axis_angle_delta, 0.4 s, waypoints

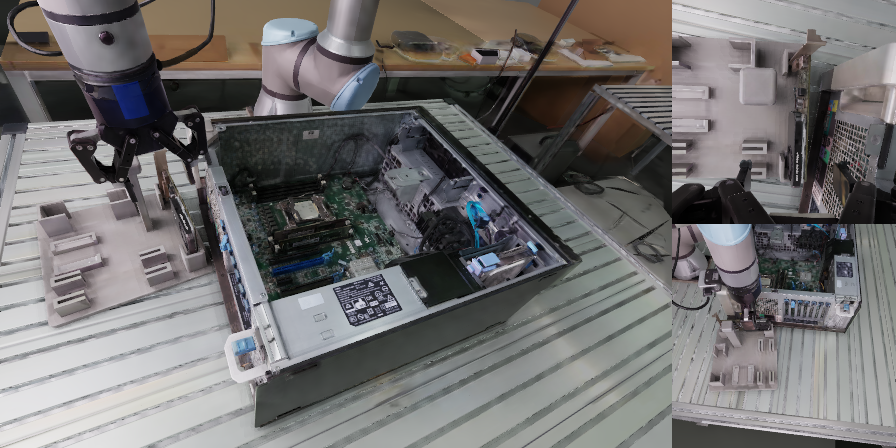R 346 -296 148, -2 9 -100, -17 98 9, 70. Camera 744 -279 491, -57 40 -72, 40 90 18

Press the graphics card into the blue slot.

position: -0.2 -0.4 -1.8; rotation: 0.11 0.25 -0.96 1.5; gripper: 7.0
